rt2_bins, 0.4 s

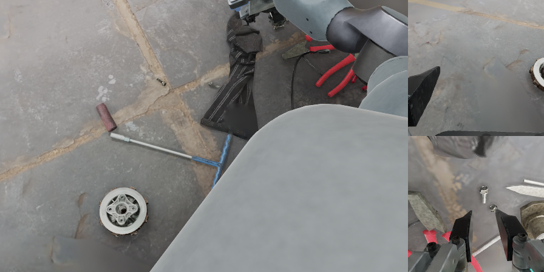R 354 -639 63, -10 -30 -95, 80 -59 10, 26. L 295 202 237, 80 -14 -58, -16 -99 1, 101. Camera 88 28 1203, 19 -25 -95, -80 -61 0

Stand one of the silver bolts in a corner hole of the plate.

0 131 127 119 128 128 128 194 128 128 128 128 128 128 0
